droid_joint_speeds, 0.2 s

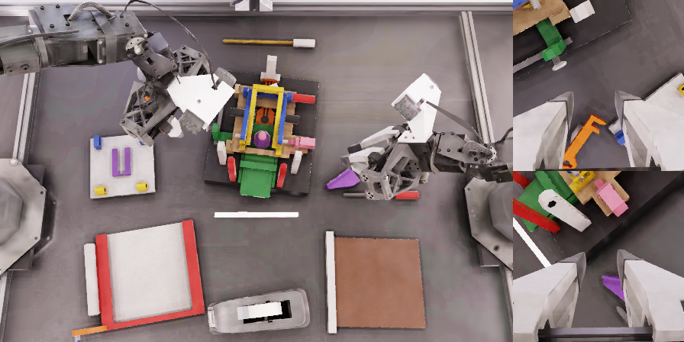R joints -6 -21 62 97 -13 -57, 71 -156 113, 28 69 -66, 69 -63 -37, 23. L joints 26 1 22 -12 62 65, 125 113 127, -12 -18 -98, -82 57 0, 29. Camera -161 14 798, 30 -2 -96, -1 -100 1

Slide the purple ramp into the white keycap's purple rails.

[0.61, 0.06, 0.04, 0.14, -0.66, 0.37, 0.61, -0.22, -0.11, 0.10, 0.27, 0.06, -0.05, 0.50]
